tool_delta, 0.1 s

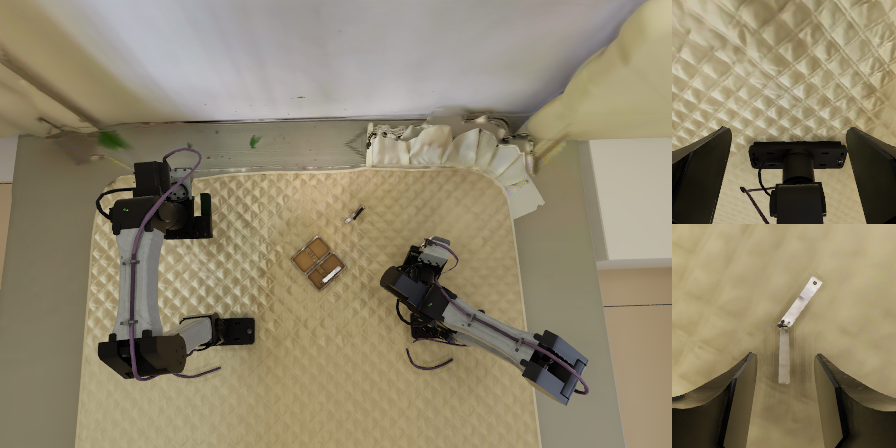R 230 1070 119, 24 58 78, 96 0 -29, 43. L -345 926 161, 0 98 18, 100 0 3, 86. Camera 1111, 0 98 19, 100 0 0

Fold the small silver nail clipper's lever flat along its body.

R498499507501500499501 L500500500500500500501
